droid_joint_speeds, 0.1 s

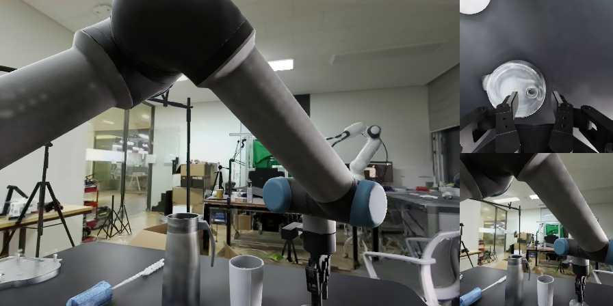R joints -213 -40 77 -127 -90 -112, 692 -294 52, 0 0 -100, 98 -20 0, 44. Camera 91 -325 350, 91 41 8, 41 -91 1

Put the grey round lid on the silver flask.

[0.00, 0.03, 0.00, -0.03, 0.00, 0.00, 0.53]
